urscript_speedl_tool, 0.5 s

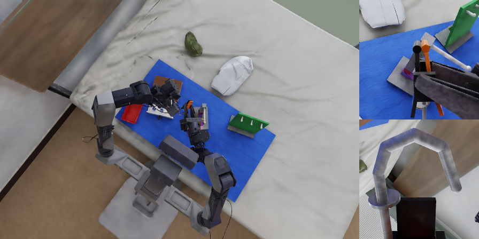R 37 892 210, -18 0 98, -70 -71 -13, 37. L -15 868 197, 51 86 -4, 46 -31 -83, 20. Camera 1204, -1 99 16, 100 1 0

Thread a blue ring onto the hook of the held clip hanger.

speedl(in_tool([0.000, 0.000, 0.000, 0.00, 0.00, 0.00]), a=5) # right
rq_move(255) # right
speedl(in_tool([-0.017, -0.001, 0.045, 0.02, 0.00, -0.02]), a=5) # left
rq_move(255) # left
